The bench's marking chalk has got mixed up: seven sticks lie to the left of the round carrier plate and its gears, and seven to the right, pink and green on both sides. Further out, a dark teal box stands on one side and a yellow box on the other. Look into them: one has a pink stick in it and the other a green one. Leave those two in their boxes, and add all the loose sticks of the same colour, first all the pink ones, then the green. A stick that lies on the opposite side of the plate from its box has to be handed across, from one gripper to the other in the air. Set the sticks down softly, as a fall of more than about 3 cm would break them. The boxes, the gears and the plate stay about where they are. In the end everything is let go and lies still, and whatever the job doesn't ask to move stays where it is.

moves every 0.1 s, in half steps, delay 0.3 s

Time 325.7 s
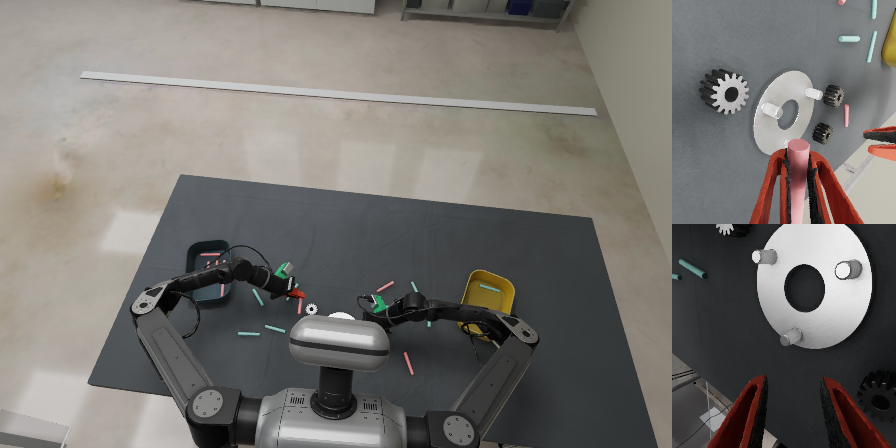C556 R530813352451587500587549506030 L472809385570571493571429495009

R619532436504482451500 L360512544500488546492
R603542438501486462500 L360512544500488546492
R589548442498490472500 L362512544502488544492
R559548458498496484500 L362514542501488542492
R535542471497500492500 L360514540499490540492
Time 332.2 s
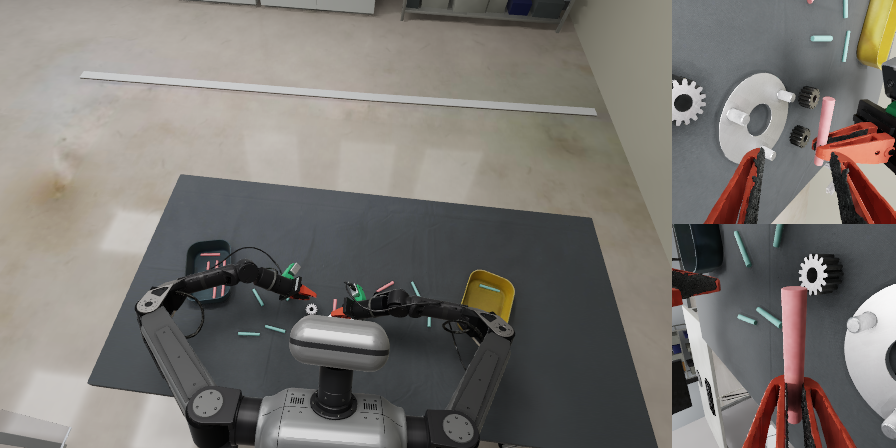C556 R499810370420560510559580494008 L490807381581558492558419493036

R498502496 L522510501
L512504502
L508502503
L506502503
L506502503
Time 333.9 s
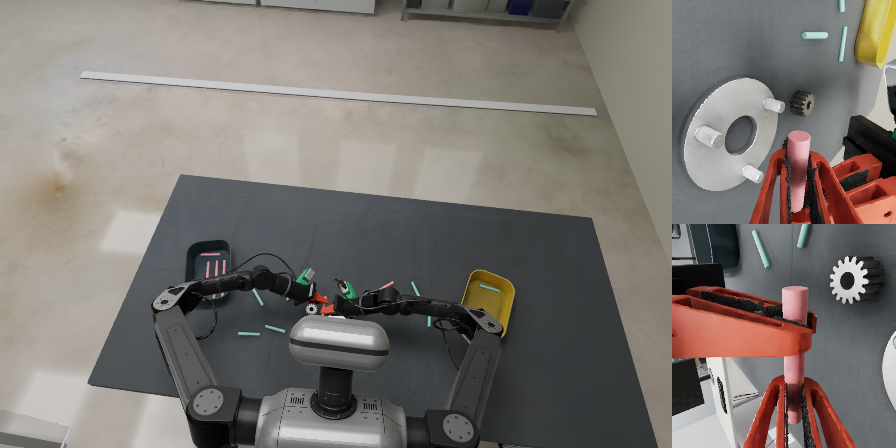C556 R494810370419558509557582494008 L498811380582557492557418493009

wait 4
R500500500500500500523
R500500500500500500523
R518488500500502500517
R536476499
R580482528490518483500 L480488503
R613494560482534466500 L460476505
R619504581478546452500 L410478520500498512492
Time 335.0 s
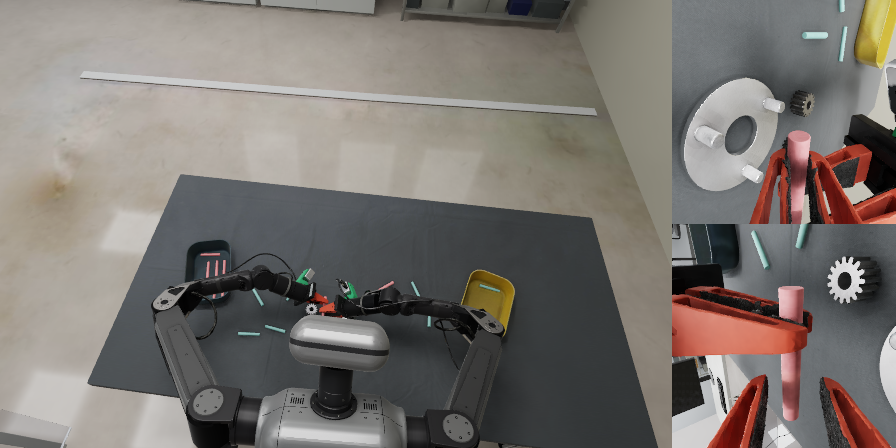C556 R497809369419558508557582492030 L498811380582557492557418493009

R610510587475550447500 L369484533501496524492
R596512586473550447500 L348494542502492532492
R581512580471550449500 L344504542501490536492
R575518579471548449500 L344512542499488540492
R572522577471548449500 L344512542500488544492
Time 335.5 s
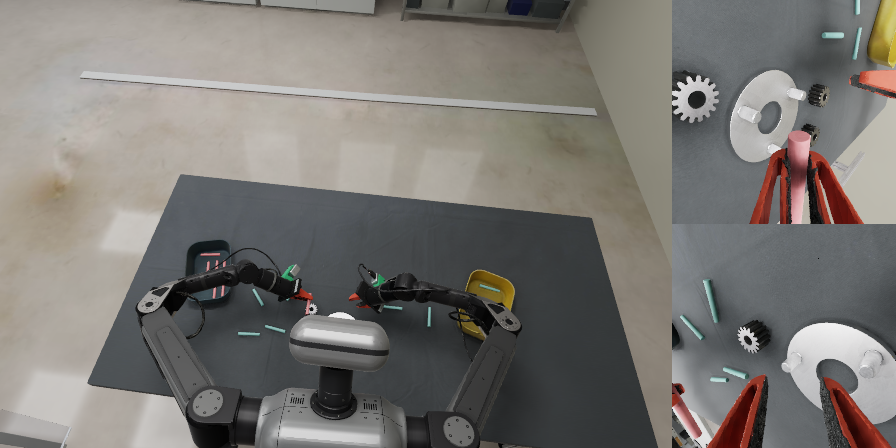C556 R527815386458590515571543444030 L474808384573568493568427494009

R564532572474542457500 L346512542500490546492
R555542566477534465500 L348510542502490546492
R530542543487520479500 L350510539502488546492
R505538520495506491500 L350510537500488544492
R492526499 L350510537499488542492
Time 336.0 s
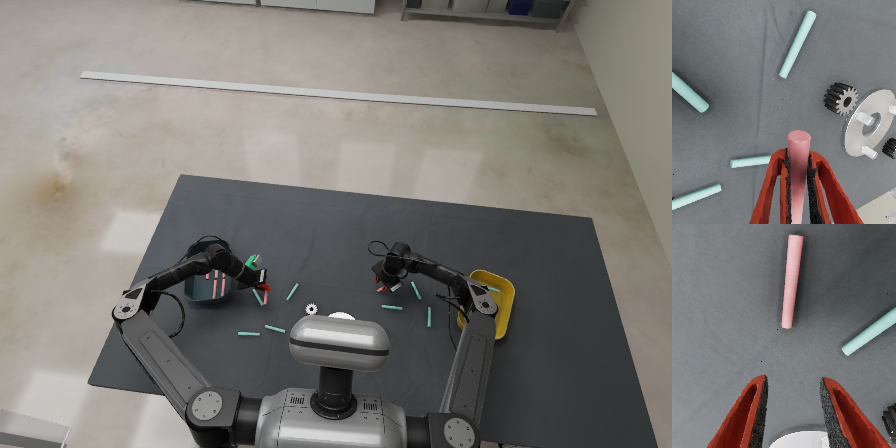C556 R548822403497600503554504416030 L442813393546589498589454500009

R494514499 L350510537499490540492
R496502499 L353522535499492536492
L359534534498492534492
L394562526497494523492
L427586513496496513492
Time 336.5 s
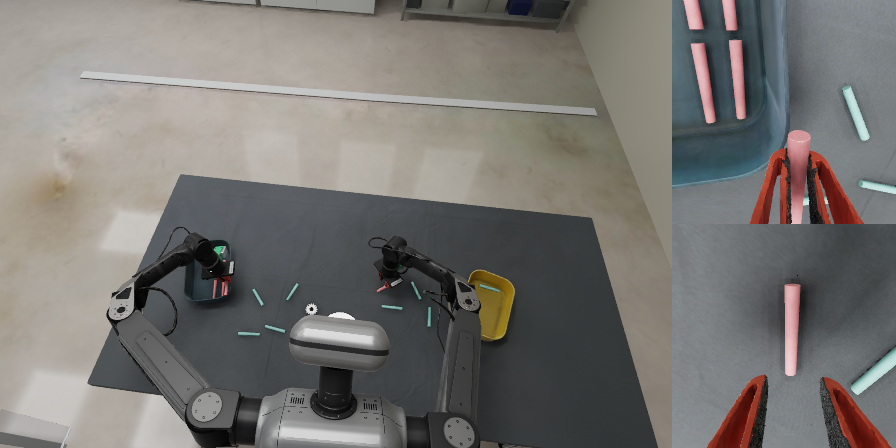C556 R548827405500600500551500414030 L401817405509600503599491509009

L468592504497498506492
L494582501
L508558501
L506540501
L502518502
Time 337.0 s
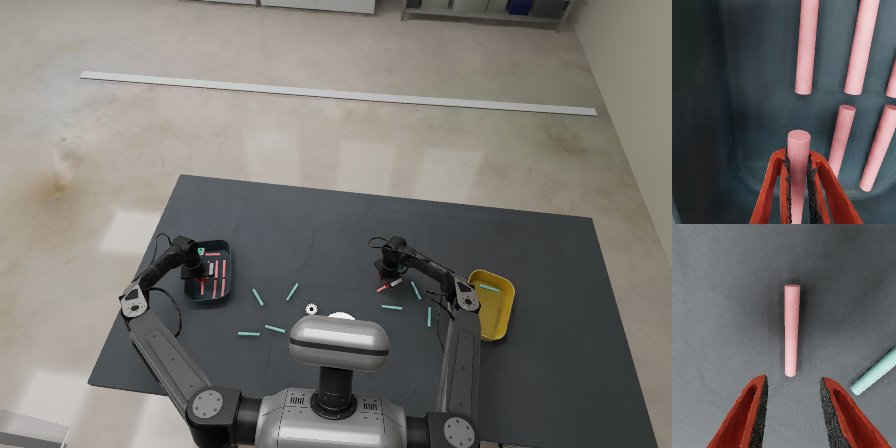C556 R548827405501600500551500414030 L388836407500600501599500512009

L500506500
hold
hold
hold
R498520498500502502500 L500500502500500500514
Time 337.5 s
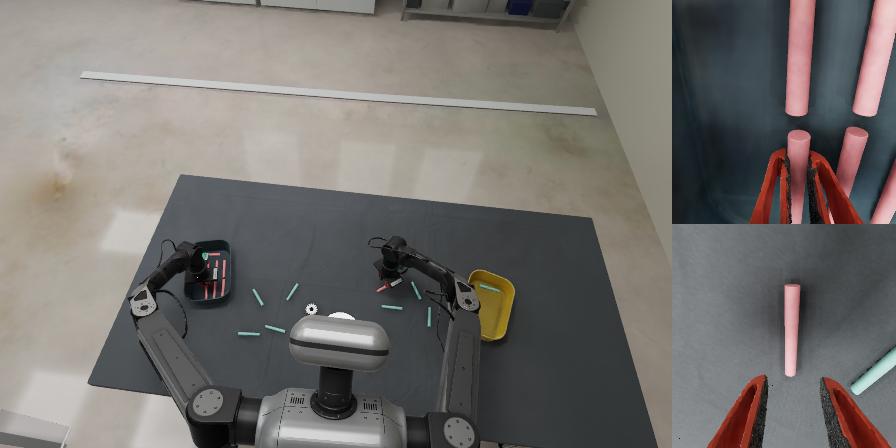C556 R548827405501600500551500414030 L388840407500600501599500511009

R494540497 L500500502500500500511
R493560495 L500478500500500500508
R493570493498502500500 L502456500
R493556493 L496418499
R493540493 L488388500
R496518497 L488404500
R498508500 L490434497
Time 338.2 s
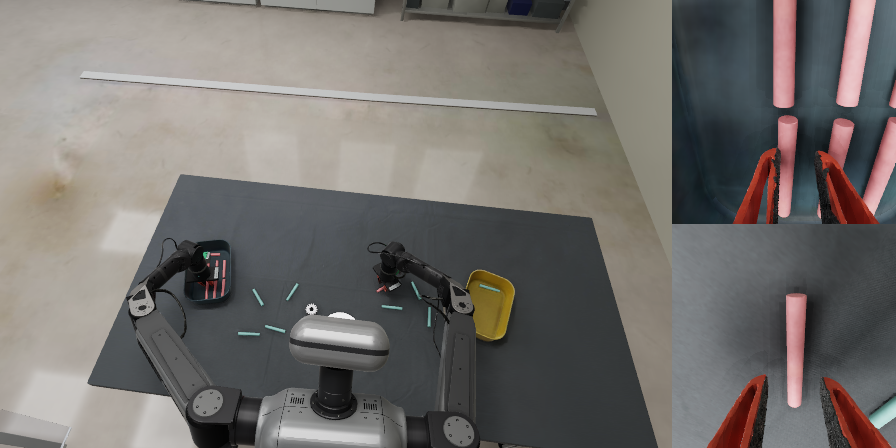C556 R548838405501600500550500413030 L390834407500600500600500510019

L493468495
L495488493
L495496493
L495498493
L493498493
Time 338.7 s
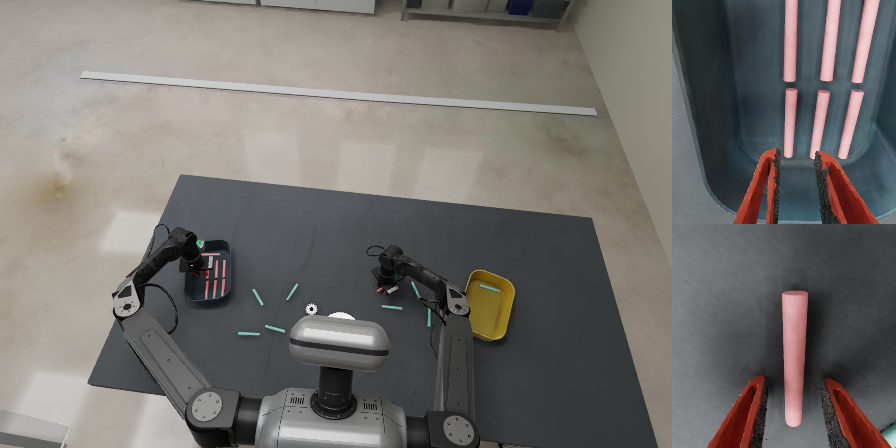C556 R547840405501600500550500413030 L389820408500600502599500510019

L495496493
L495498495
L496498499
hold
hold
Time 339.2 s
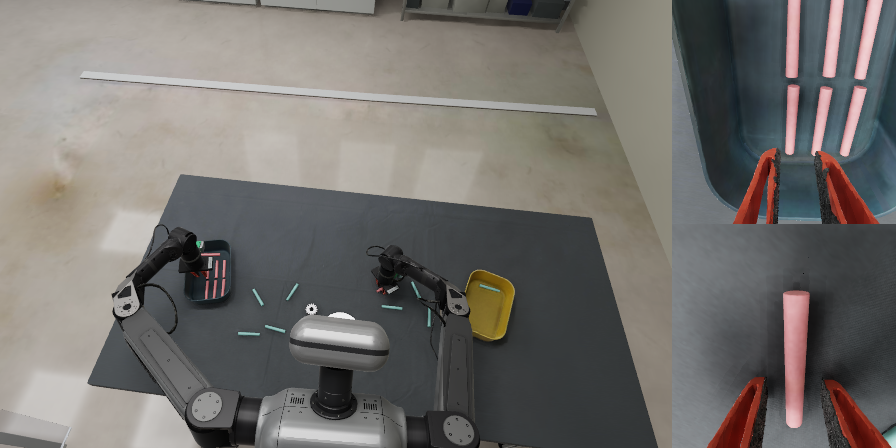C556 R547840405501600500550500413030 L388820407500600501599500511019

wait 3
R500500500500500500470 L521496493501502496517
R500500500500500500470 L545492488501502492517
R500500498500500500483 L586486479502504482510
R500500500500500500493 L616482473501506476500
R498478498500500500493 L633478469502508467500
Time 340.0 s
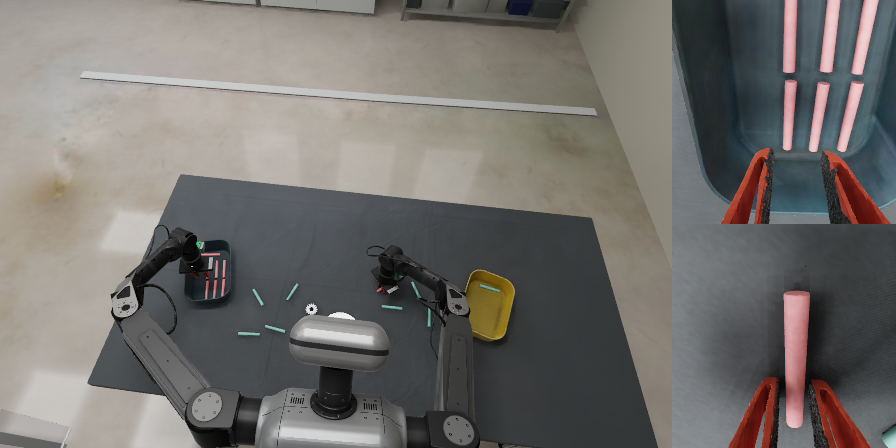C556 R547840405500600500550500413008 L392819406502600500599498511034

R495456495500500500493 L637478468503510461500
R467420480510486513493 L637478468503510457500
R446392471520472528493 L637478466502508455500
R432400454529460541493 L639478466502508453500
R431420448534456548493 L639478464502510453500
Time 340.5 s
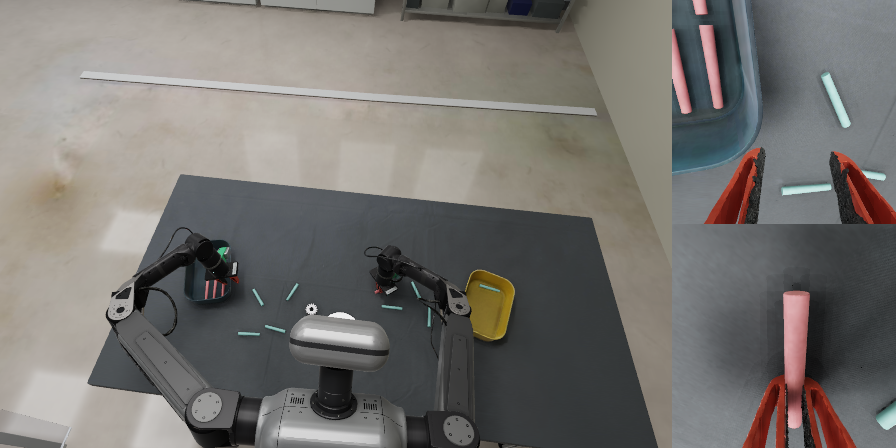C556 R539832400494600503557506418008 L427812397534594499594466503036

R428446439535450550493 L638484460500510456500
R427464435532450548493 L642484460500510456500
R418476428530452549493 L648488461501510458500
R409482423529450551493 L648490461499510460500
R409486423524456543493 L644498461500510468500
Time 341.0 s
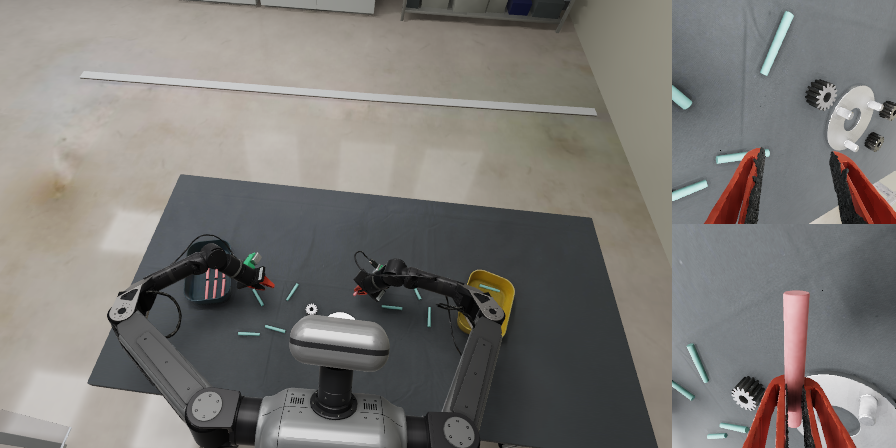C556 R519815389452586518572550453008 L457806389564577496577436497036

R412488425519466536493 L641506464498508472500
R430490442511476525493 L617520471500504482500
R450494456504486514493 L596532478499502492500
R473496477501494506493 L567530485
R489496489 L549522492
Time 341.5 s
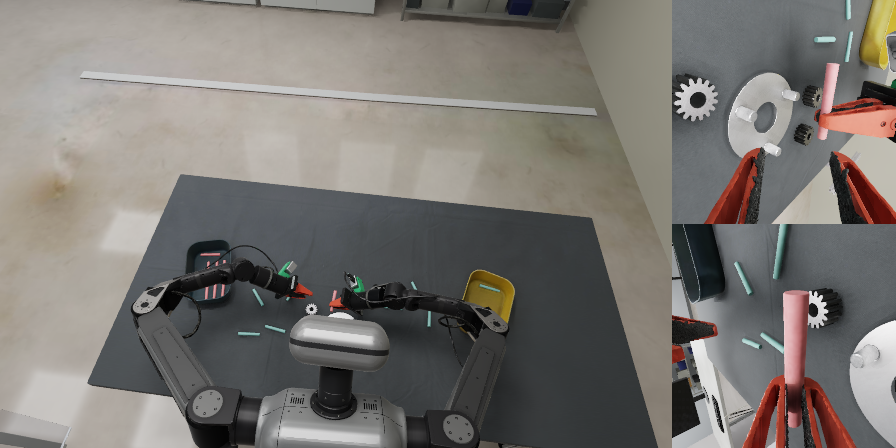C556 R497811373420559512559580492008 L490807381581559492558419493036

R498498496 L526512499
L512506500
L508502501
L508502501
L508502501
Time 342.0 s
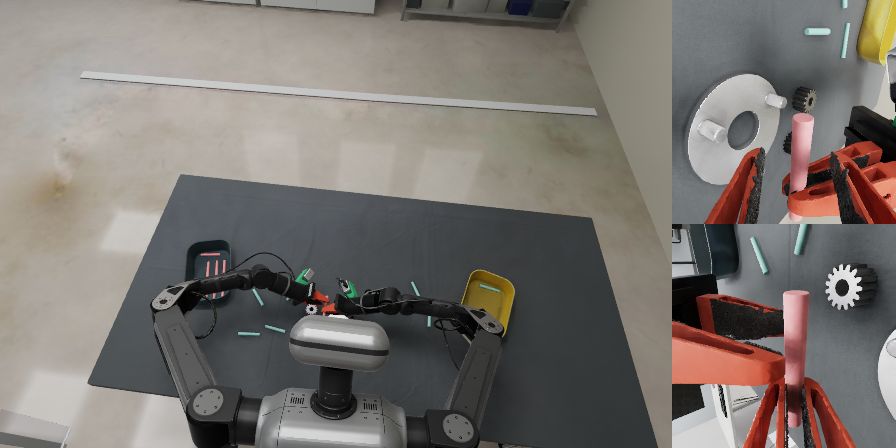C556 R495810371419558510558581493008 L497810379581558491558419492036

L504502499
L502500502
hold
hold
hold
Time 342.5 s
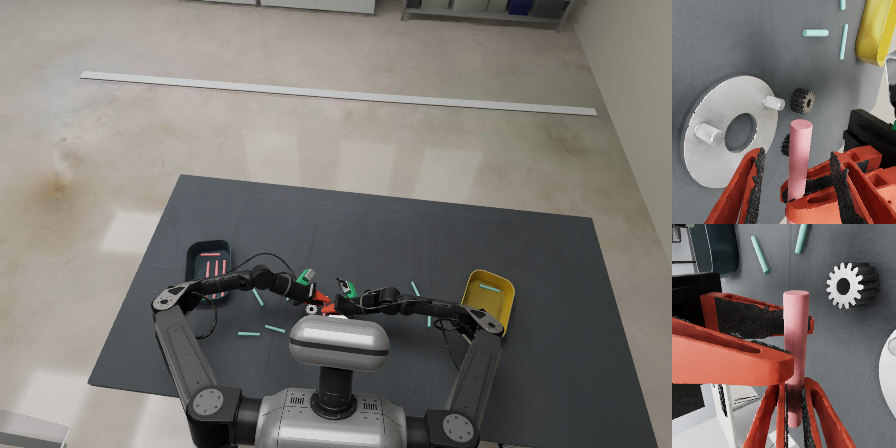C556 R495810371419558510557582493008 L498810379581558491557418493036

hold
L504502501
L510504501
L510506501
L510506501
L504504501
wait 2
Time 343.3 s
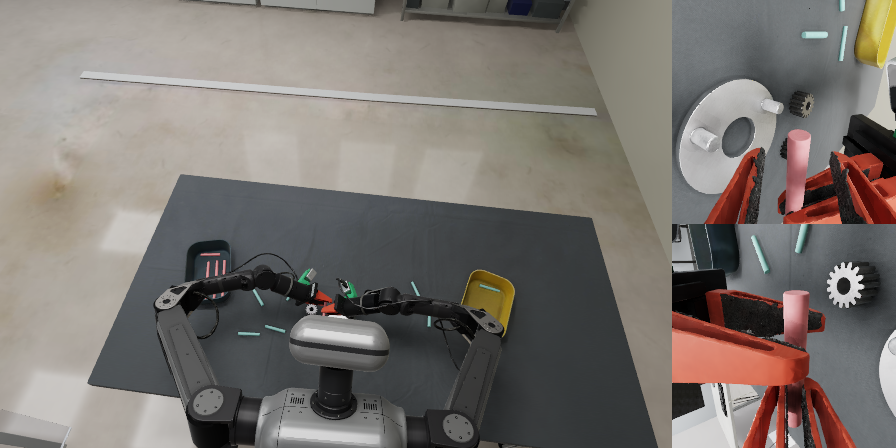C556 R495810371419558510557582493008 L500811380581557491557418493036

hold
L500500500500500500464
L500500500500500500464
L500500500500500500478
L500500500500500500492
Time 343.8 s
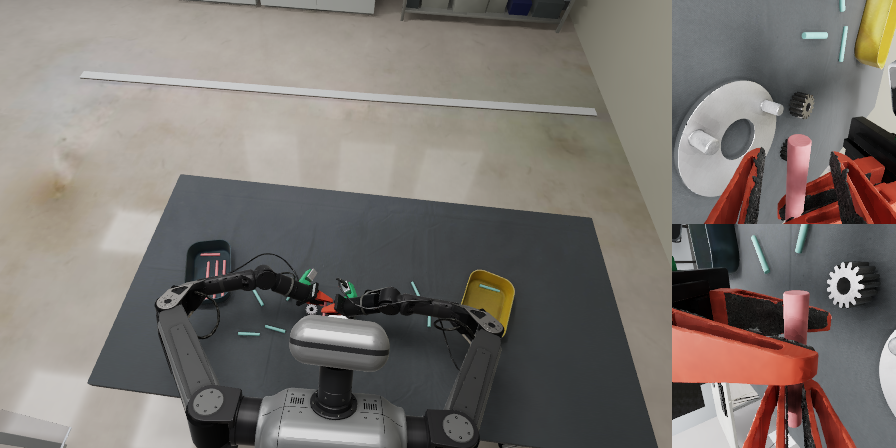C556 R495810371419558510557582493008 L500811380581557491557418493016

L500500500500500500492
L500500500500500500492
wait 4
R500500500500500500523
R500500500500500500523
R500500500500500500517
hold
hold
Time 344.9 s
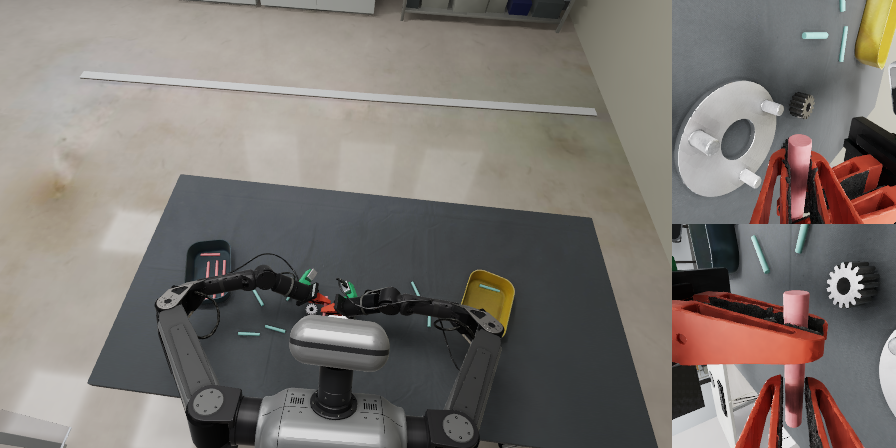C556 R495810371419558510557582493029 L500811380581557491557418493009

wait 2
R520488497
R542476497500500498500
R595482504500500484500 L480488503
R641490518500502472500 L462476505
R665502527499506460500 L413478517501498510492
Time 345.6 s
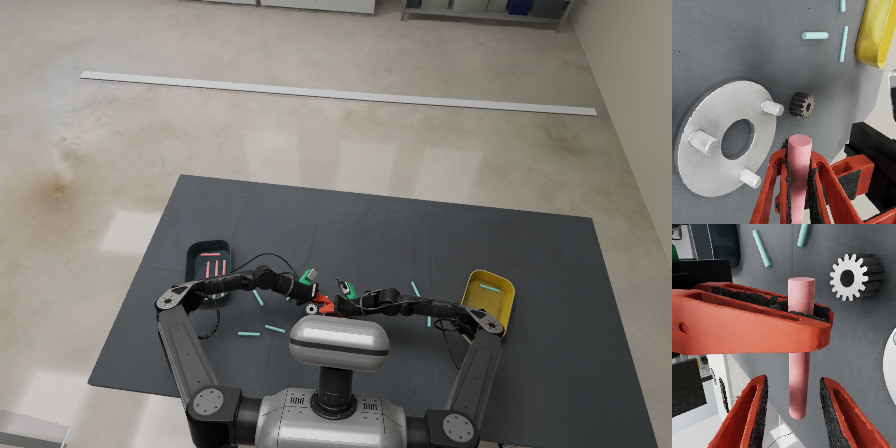C556 R498808368419559507558581492030 L500811380582557491557418493009

R669512529498506454500 L377482528503496520492
R665514527498504450500 L353492535502494528492
R665516527497506446500 L347500534500492530492
R663518527497506444500 L349508535500492534492
R661518528497504446500 L348510538501490538492
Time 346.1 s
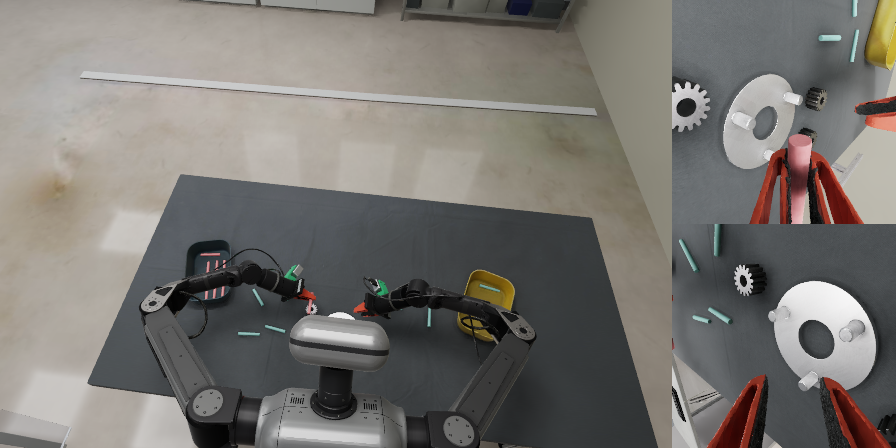C556 R535812370447584504584553489030 L477809384574567493566425494009

R657522526496502450500 L349510535501490540492
R654526523496504452500 L351510535499490540492
R639536518497504460500 L351510533499490542492
R625544514496502470500 L353508533499490542492
R583548505496504482500 L353506533499490540492
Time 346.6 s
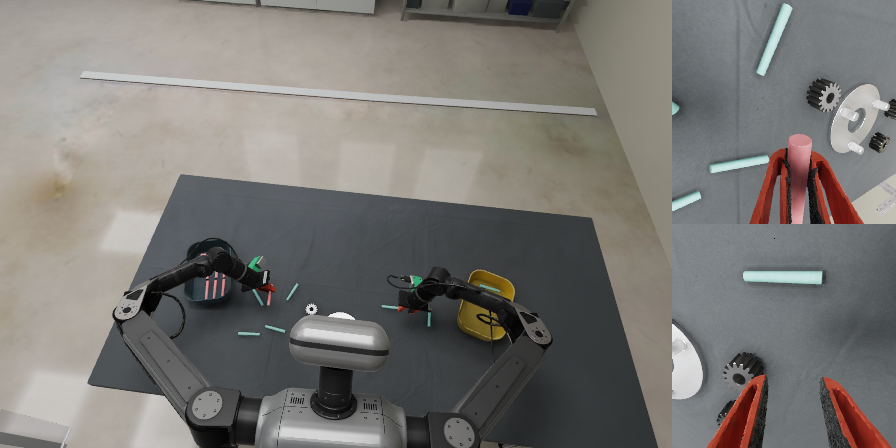C556 R570818375486599502598515487030 L446812391552585497585448498009

R550548498497504490500 L353508533501490540492
R519532493 L353510531501490538492
R507516495 L354510529498490534492
R502506498 L358522528498492531492
L366536527500494528492
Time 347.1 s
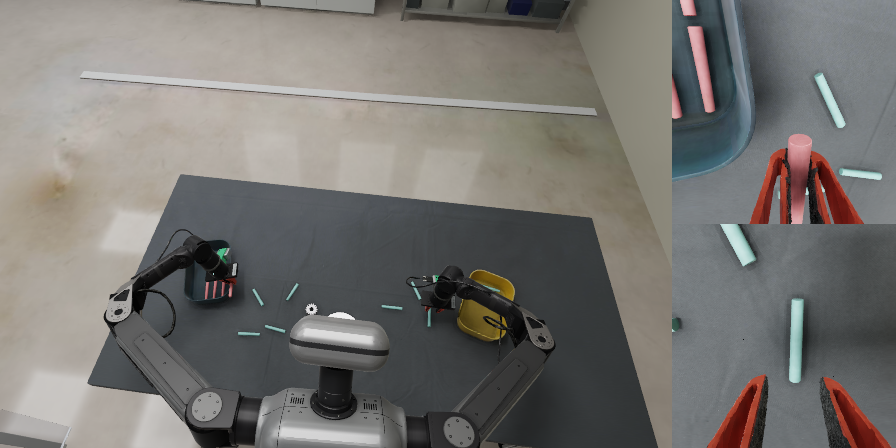C556 R588826377501600501599499484030 L411816400521598501598479505009

L404562518498496518492
L436586506495496511492
L474588503
L498578502
L508554501
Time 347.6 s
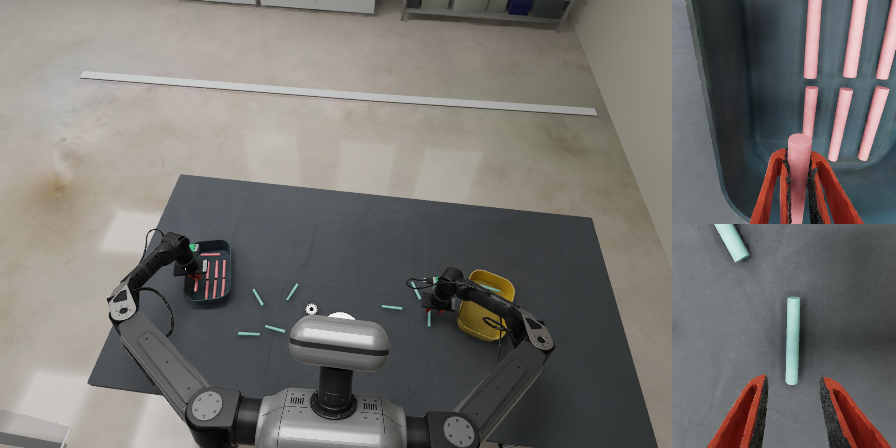C556 R589826377501600500599499484030 L382827407501600502599499511009

L506538499
L502518500
L500508500
hold
hold
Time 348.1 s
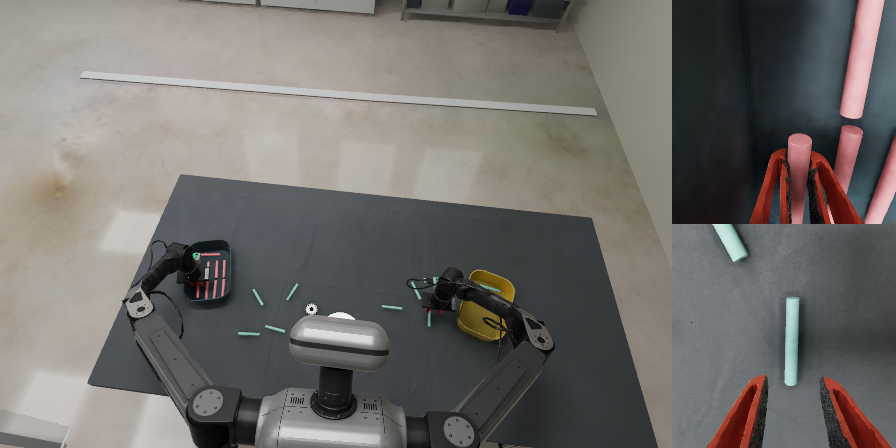C556 R589827377501600500599499485030 L381840407500600501599500511009

hold
hold
R500518500 L500500500500500500514
R500538500500502502500 L500500500500500500511
R498556496 L500476500500500500508
R495564493 L500454500
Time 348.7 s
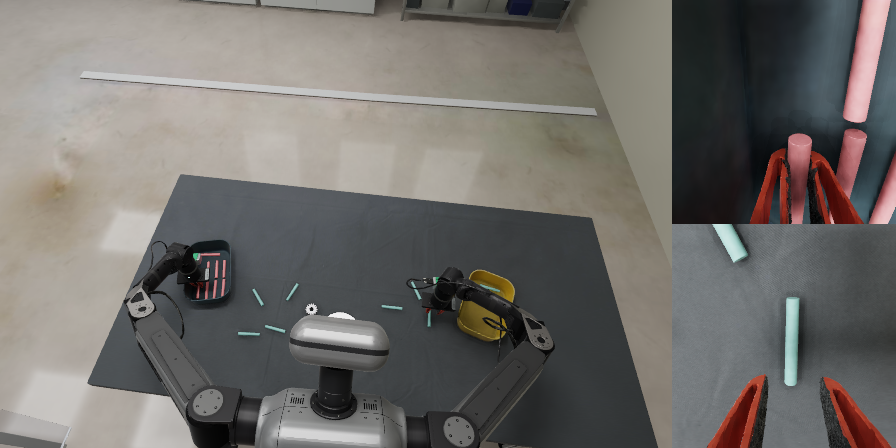C556 R589827378501600501599499484030 L381840407500600501599500511011

R493552493 L513414494
R493536493 L523382489500496500500
R496518497 L566398481500486500500
R496506499 L599430471500476502500
L628468463498474502500
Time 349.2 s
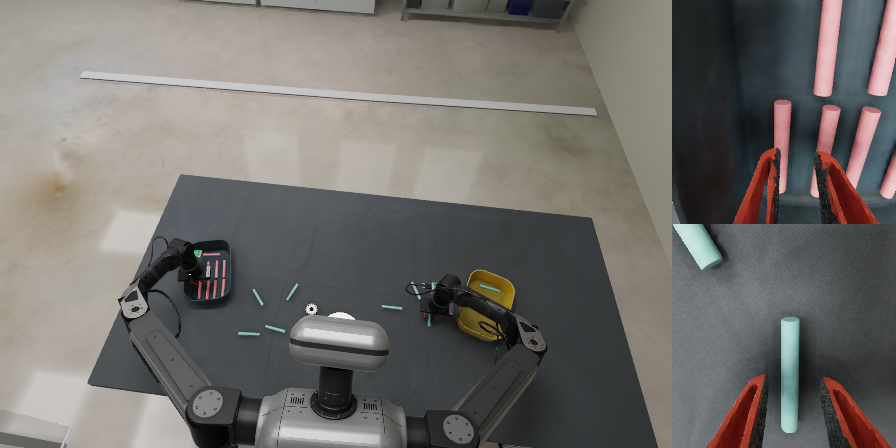C556 R589839377500600501599500483030 L388824406501600502599498514019

L636488460498470502500
L639502464498470502500
L643510464498472500500
L627524468498480500500
L609540468496486502500
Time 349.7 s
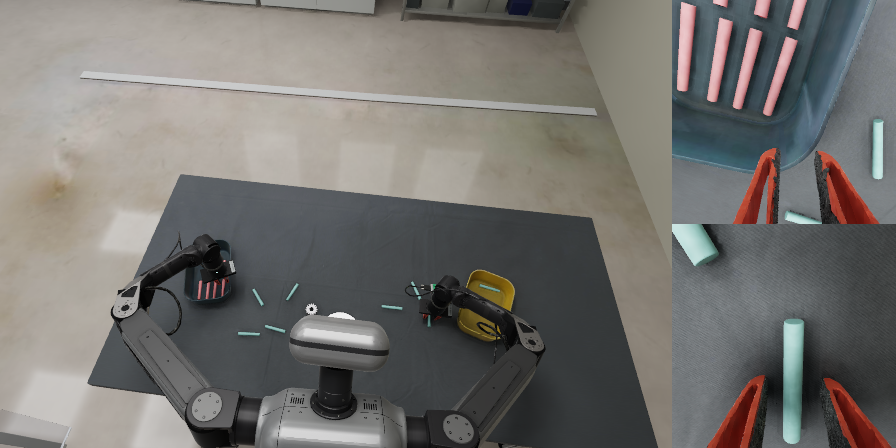C556 R589840377500600501599500484030 L416818400501600502591498541019

L566544477496492502500
L536542485
L507524493
L498510496
hold
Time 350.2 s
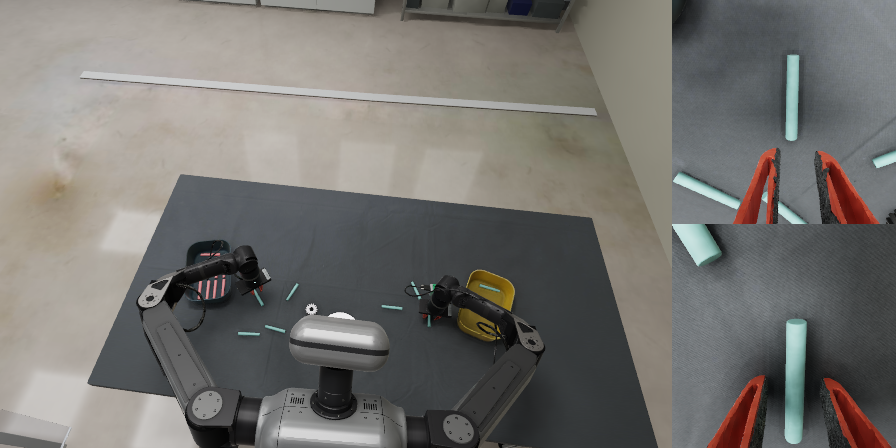C556 R589840377500600501599500484030 L438826394501600502585498552019

hold
R500500500500502500470
R500500500498502500470
R500500500500500500484
R502500502500500500492
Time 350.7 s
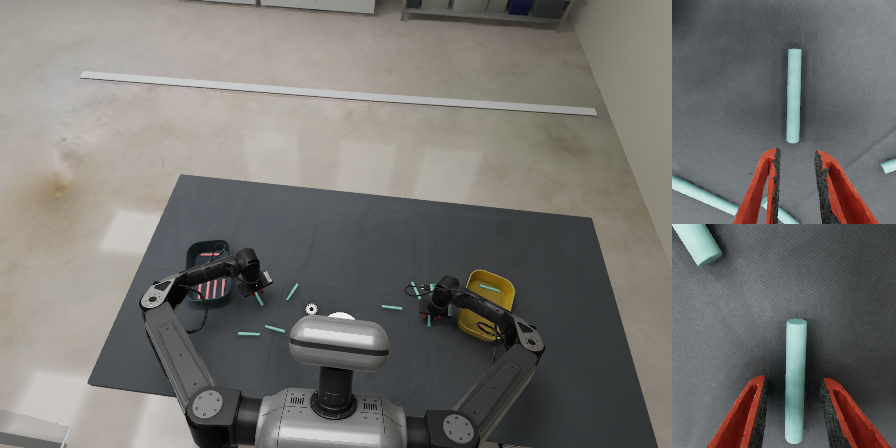C556 R589840377500600501599500484013 L438827394500600501585499552019

R500500500500500500492
R500500500500500500492
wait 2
R502482500
R502464500
R520428501500506498492
R541398507502512498492
R582396510504518499492
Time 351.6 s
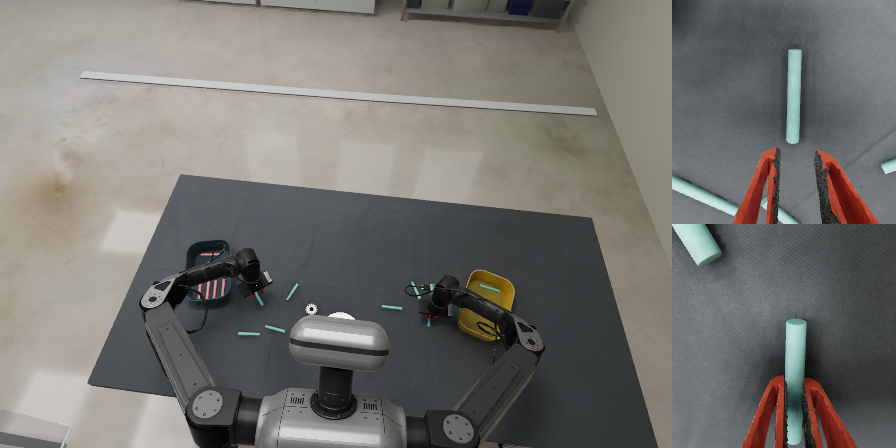C556 R588836376500600499599500484009 L438827394500600501585499553019

R612408510504524499492
R638432504504528498492
R646448505504530498492
R631468501502524498492
R615478499500520498492
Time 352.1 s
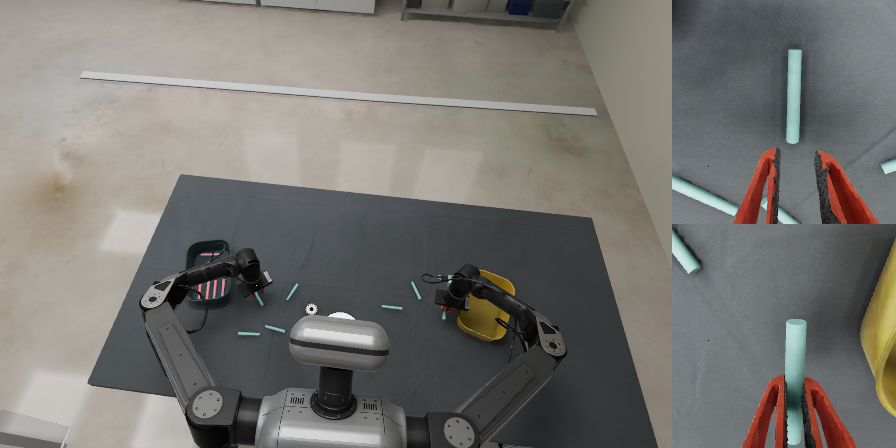C556 R607818377500600500595500469009 L438827394500600501585499553019

R580486498500512498492
R554490499500508500492
R524494501
R510496501
hold
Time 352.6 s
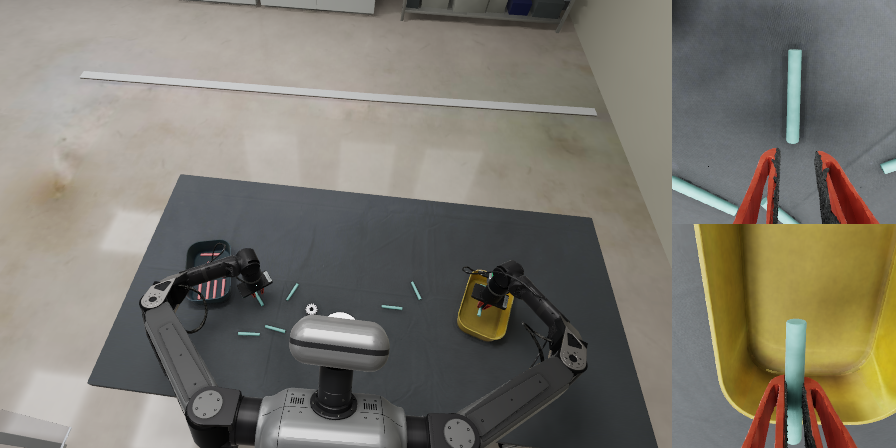C556 R628814377500600499591499458009 L438827394500600501585499553019

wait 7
R508510515
R516518528
R525542553
R526562575502502500492
R514586565
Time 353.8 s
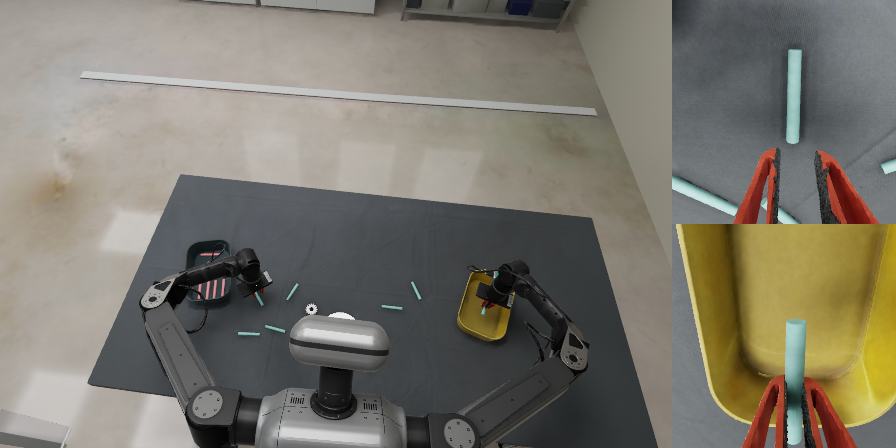C556 R632814379501600500590499457009 L438827394500600501585499553019

R498596547
R486592520
R484582504
R485560496
R493544495
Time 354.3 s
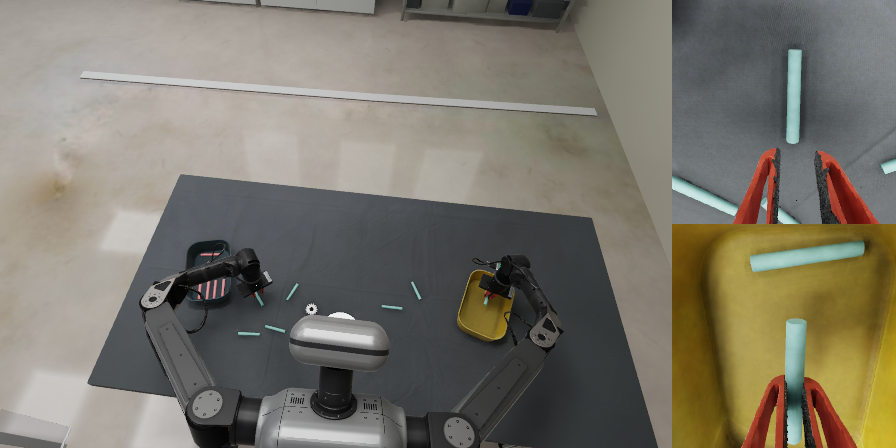C556 R638831393501600502590500456009 L438827394500600501585499553019

R496524497
R496512499
R496508499
R498506498
R500506498
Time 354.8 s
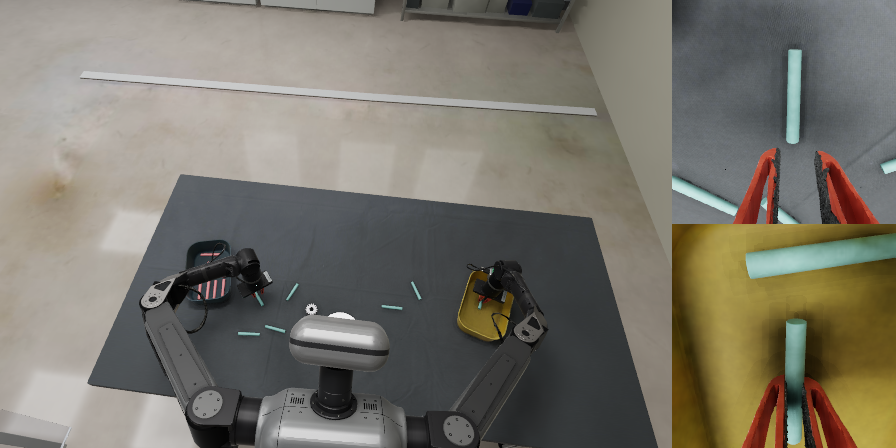C556 R637837392501600501590500456009 L438827394500600501585499553019

R500506498
R498506498
R498504498
hold
hold
hold
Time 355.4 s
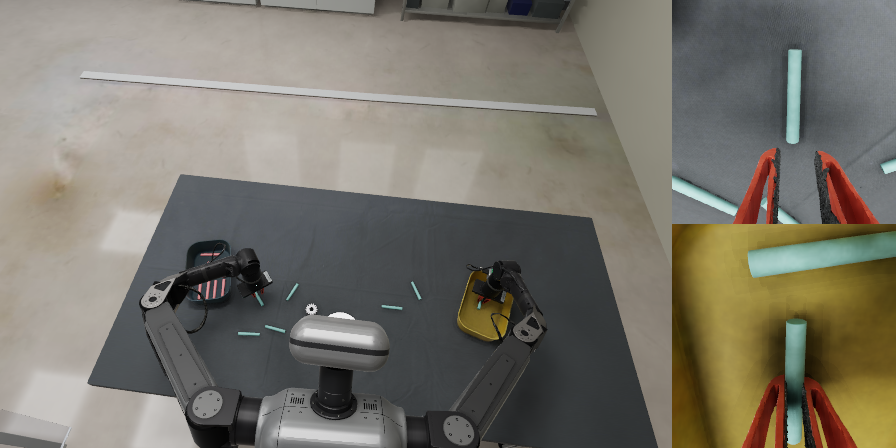C556 R637838392501600500590500456009 L438827394500600501585499553019

R500500500500500500514 L500520500500498500511
R500500500500500500511 L500538500500498500511
R500478500500500500508 L502558498500498500506
R500456500 L508564497
R502420500 L508550497
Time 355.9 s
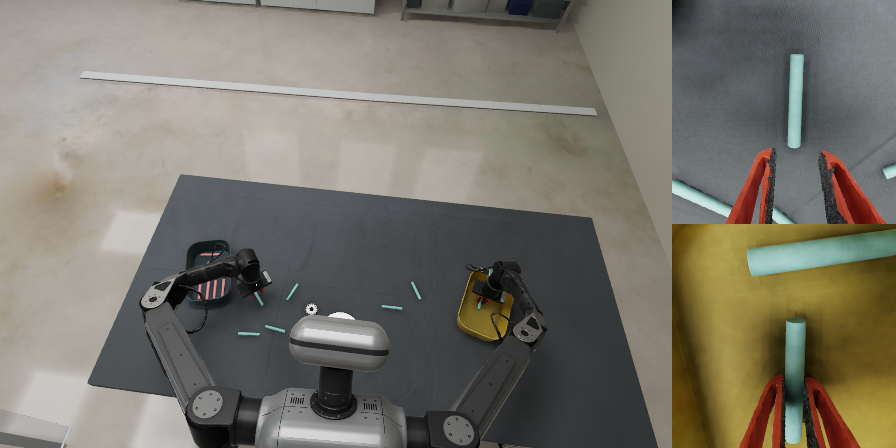C556 R637838392501600500590500456019 L437830394499600502584500554029

R513388504 L508534497
R517400508 L506516499
R515424508 L506508499
R508460503 L504504501
R504482501 L506504501
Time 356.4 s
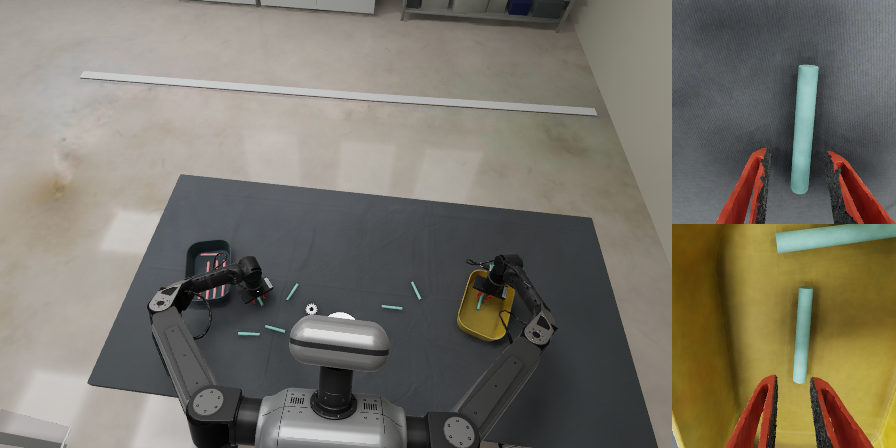C556 R635823392500600499591500458019 L437840394499600501584500554029

R504492499 L506502499
R502496500 L504502499
R504496499
hold
hold
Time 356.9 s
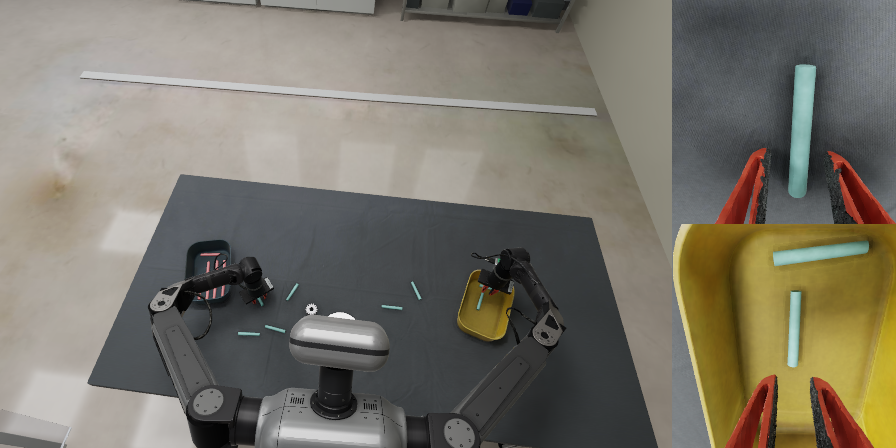C556 R636819392500600500590500457019 L438840394500600502584500554029

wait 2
R479494497500500502517 L500500500500500500471
R457490491501498506517 L500500500500500500471
R415482485504492516510 L500500500500500500484
R388474478507490523500 L500500500500500500492
R374470476510488531500 L504476498500500500492
R374468474513488537500 L508454497500500500492
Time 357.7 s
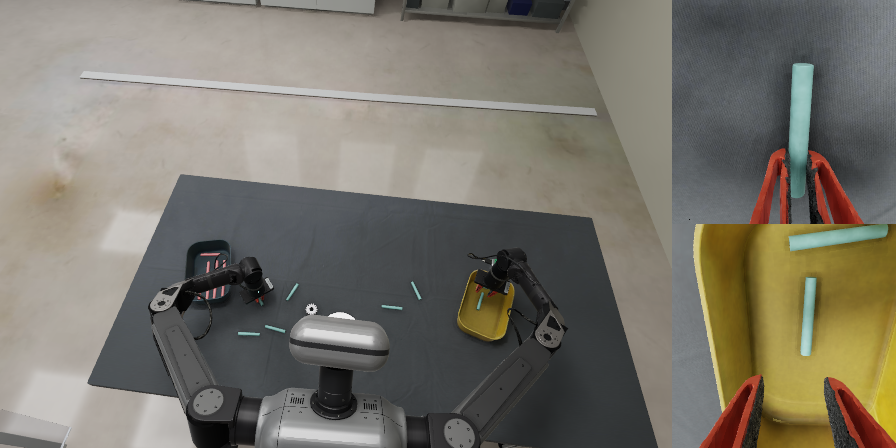C556 R624817390493600501591507459036 L438840394500600502584499554009

R371468472513488541500 L541422487503508490492
R371470470513486541500 L564398484505514479492
R369472470512486543500 L597410471508522467492
R367474469512486543500 L619430469511526458492
R365478469512484543500 L632452459512532452492
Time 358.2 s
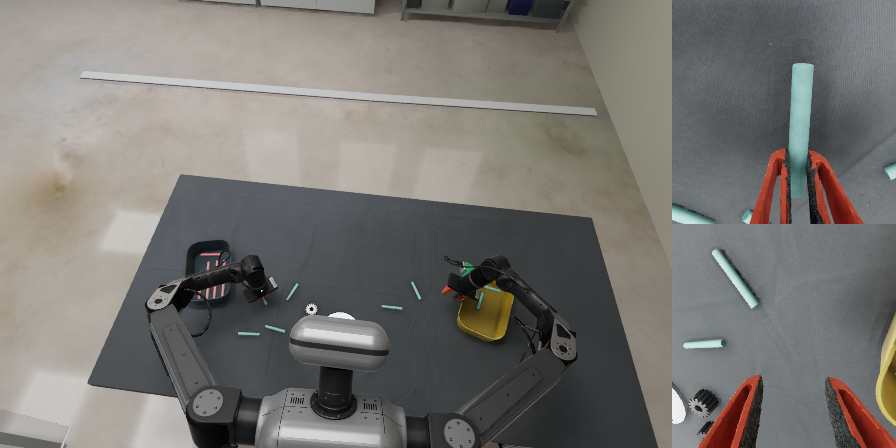C556 R590808385460591509587541472036 L450827390511599503588489546009

R363480467512484543500 L636464456513534448492
R361484467509486539500 L637472454511534446492
R358488466509486535500 L639480450509536446492
R357498470508486529500 L643480449510534450492
R360506474505486526500 L645480449508532453492
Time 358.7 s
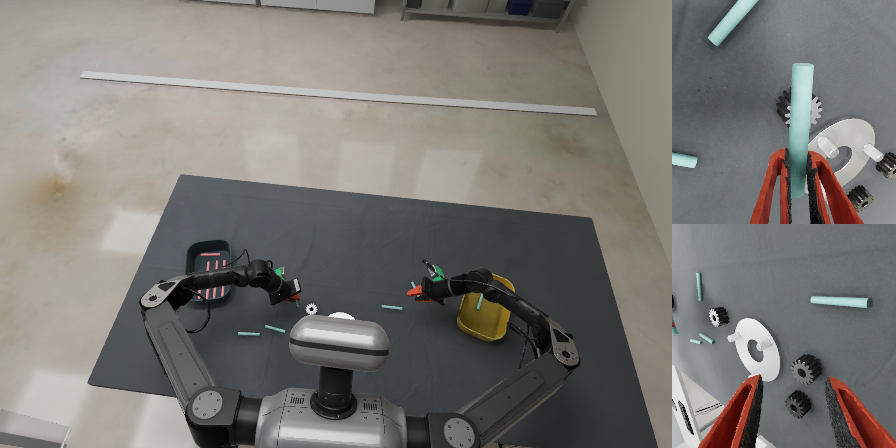C556 R561801380432572513570570485036 L480816383550586505584450521009

R381522481502490516500 L635480452507528461492
R399534487499494508500 L623484456504522469492
R430534491 L591486468503514479492
R449528492 L563490476500508488492
R471516496 L531496490501504496492
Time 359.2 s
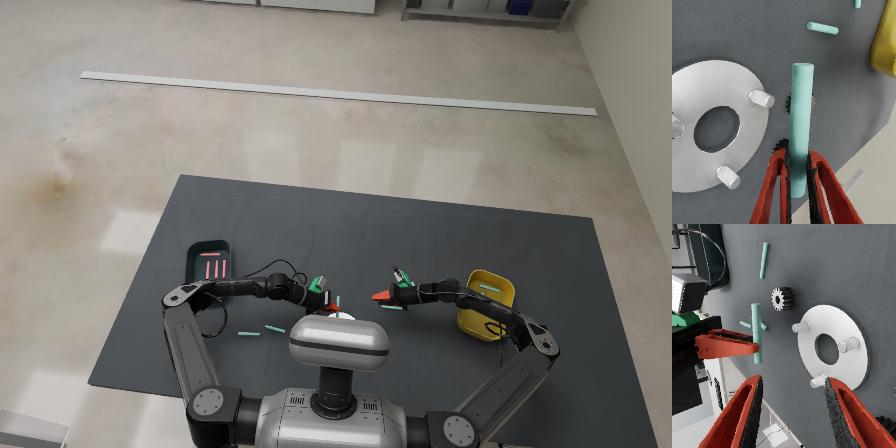C556 R533803377420559512558581493036 L513811371579562494561421495009

R486508500 L510500499
R496504501
R498504500
hold
R498504500
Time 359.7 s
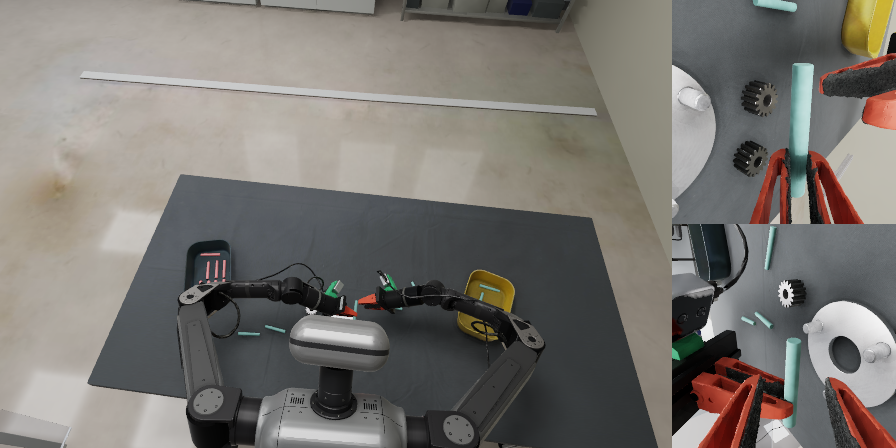C556 R526805375419558509557582494036 L521809368581557491557418492009

hold
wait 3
R490504501
R480508503
R468516502
R462520501
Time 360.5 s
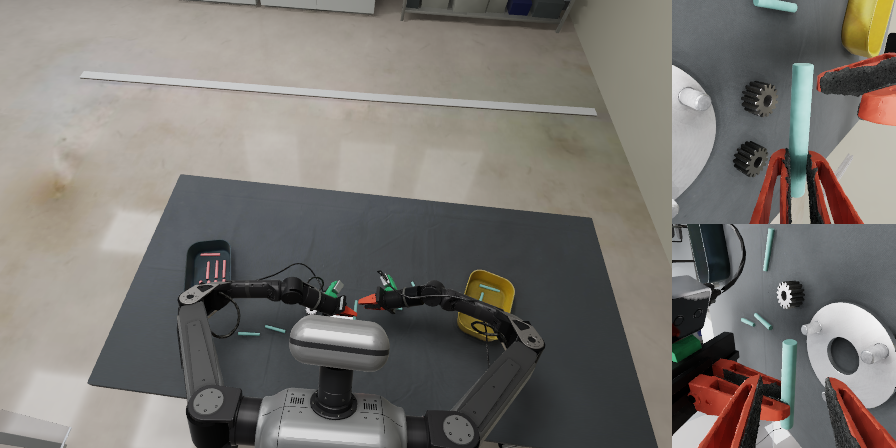C556 R526806376419558510557582494036 L521809368581557491557418492009

R467516498
R475512497
R486506498
R494502499
hold
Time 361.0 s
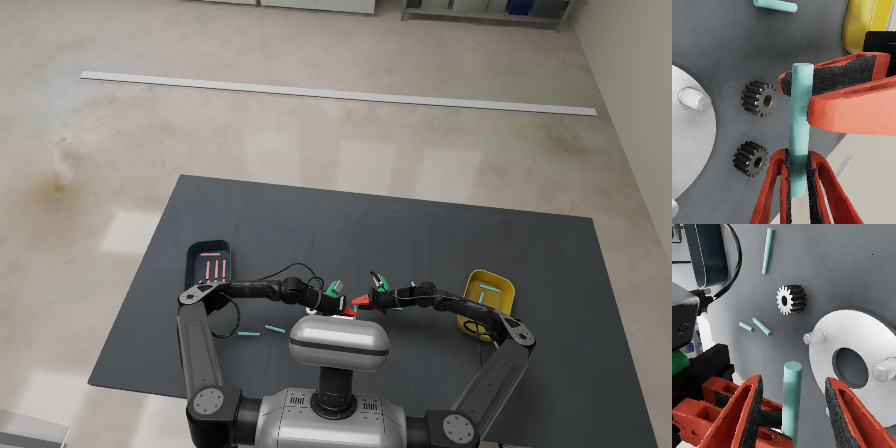C556 R520810376419558510557582494036 L521809368581557491557418492009

hold
hold
R498500500500500500464
R498500500500500500464
R498500500500500500478
R500500500500500498492
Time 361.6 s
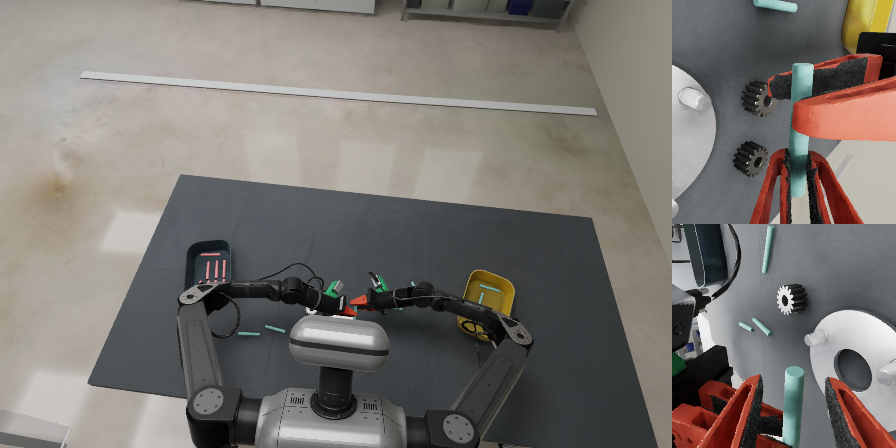C556 R520810376419558510557582494022 L521809368581557491557418492009

R500500500500500498493
R500498500500498500493
hold
hold
hold
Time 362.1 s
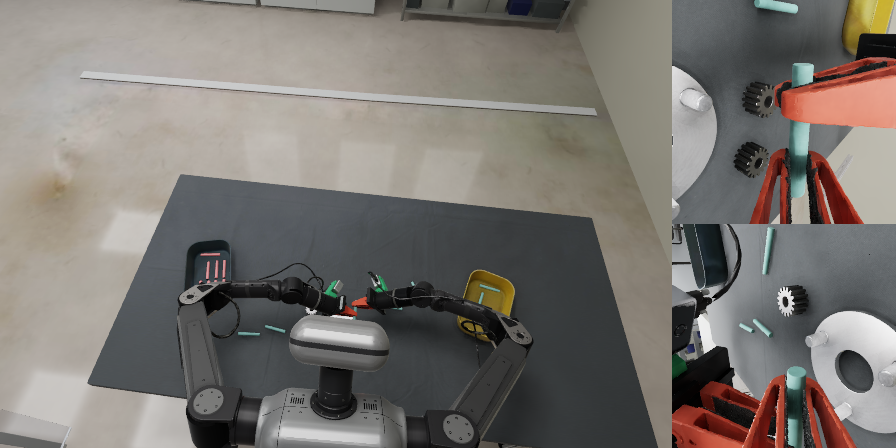C556 R520810376419557510557582493008 L521809369581558492557418492009

hold
L500500500500500500522
L500500500500500500522
L500500500500500500516
hold
hold
